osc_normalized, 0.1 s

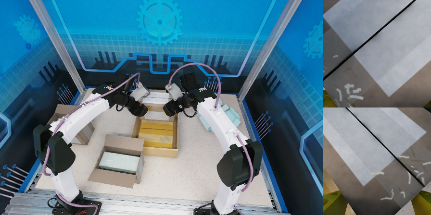R 421 -89 237, 43 46 -78, 72 -70 -1, 66. L 428 69 216, 45 -40 -80, -70 -71 -4, 67. Camera -83 -67 818, 65 4 -76, 6 -100 0

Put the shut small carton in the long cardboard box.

[0.027, 0.000, -0.009, -0.004, 0.002, 0.000, -0.39, 0.026, 0.002, -0.008, 0.000, 0.000, 0.000, -0.40]
